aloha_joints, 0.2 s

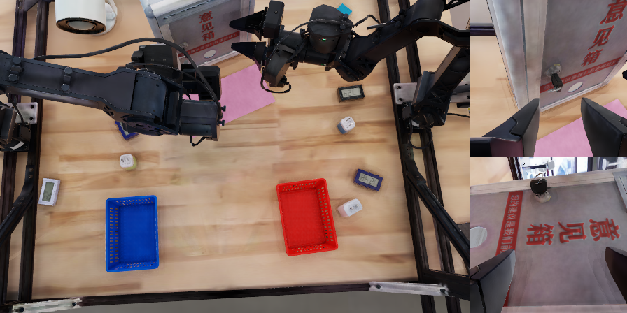R joints -22 102 28 69 -6 -86, 152 -52 160, 28 96 -7, 9 5 99, 70. L joints -8 113 94 -70 -52 -95, 79 68 185, 78 -13 -62, -9 -99 9, 30. Camera -247 -25 848, 21 -1 -98, -6 -100 0
[-0.139, 1.977, 1.640, -1.219, -0.905, -1.660, 0.38, -0.387, 1.775, 0.481, 1.211, -0.105, -1.502, 0.88]

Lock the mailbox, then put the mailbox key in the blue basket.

[-0.116, 2.077, 1.788, -1.347, -0.870, -1.758, 0.39, -0.411, 1.798, 0.462, 1.263, -0.150, -1.532, 0.96]
